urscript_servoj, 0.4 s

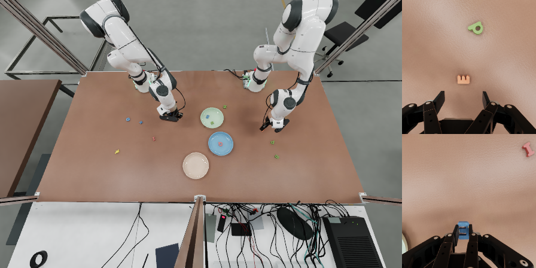R joints 34 10 7 -136 0 148 52, 382 -184 93, 1 3 -100, -18 -98 -3, 23. L joints -7 6 5 -148 3 153 -48, 440 523 63, -1 2 -100, 69 -72 -2, 74. Camera 854 30 1051, -33 -1 -94, 0 100 -1
servoj([0.5901, 0.1821, 0.1289, -2.3780, 0.0041, 2.5878, 0.9024]) # right
rq_move(190) # right
servoj([-0.1141, 0.1100, 0.0873, -2.5828, 0.0450, 2.6776, -0.8323]) # left
rq_move(41) # left

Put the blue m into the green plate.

servoj([0.6905, 0.3380, 0.1423, -2.1578, -0.0568, 2.4978, 1.0726]) # right
rq_move(254) # right
servoj([-0.0646, 0.2214, 0.0749, -2.5609, -0.0272, 2.7750, -0.7258]) # left
rq_move(43) # left
